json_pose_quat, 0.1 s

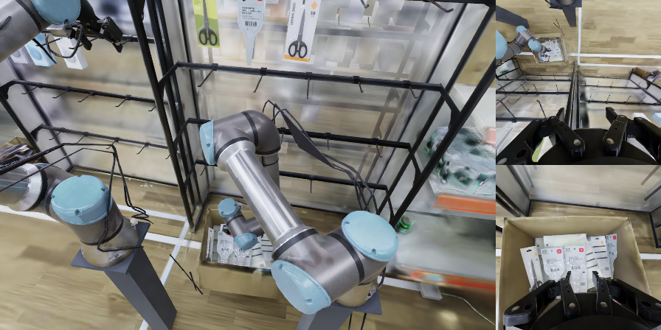R 318 11 326, 21 -12 -97, -2 -99 11, 49. L 370 395 1145, 48 1 -88, -1 100 1, 87. Camera -346 -122 1453, 71 11 -70, 15 -99 0
{"right": {"position": [0.318, 0.011, 0.326], "rotation": [0.058, 0.993, -0.003, 0.103], "gripper": 0.049}, "left": {"position": [0.370, 0.395, 1.145], "rotation": [0.246, -0.003, 0.969, 0.006], "gripper": 0.087}}

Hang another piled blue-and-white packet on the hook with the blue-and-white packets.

{"right": {"position": [0.311, 0.014, 0.256], "rotation": [0.056, 0.994, 0.000, 0.097], "gripper": 0.048}}
